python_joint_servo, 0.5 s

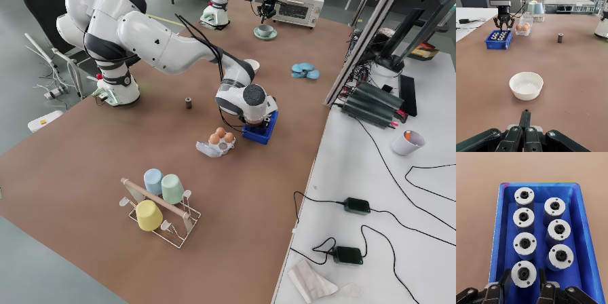R joints -36 58 46 -91 -11 133 -92, 684 -412 49, -4 49 -87, 100 9 1, 38. L joints -95 40 94 -149 -98 84 143, 421 307 202, 7 -86 -50, -100 -9 0, 0. Camera 832 -1083 769, -21 54 -82, 89 45 6
right.servo_j([-0.625, 1.013, 0.795, -1.580, -0.193, 2.320, -1.605])
right.gripper.move(0.038)
left.servo_j([-1.651, 0.698, 1.643, -2.598, -1.714, 1.469, 2.496])
left.gripper.move(0.000)

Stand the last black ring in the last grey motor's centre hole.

right.servo_j([-0.654, 0.973, 0.819, -1.615, -0.187, 2.306, -1.590])
left.servo_j([-1.651, 0.698, 1.643, -2.598, -1.714, 1.469, 2.497])
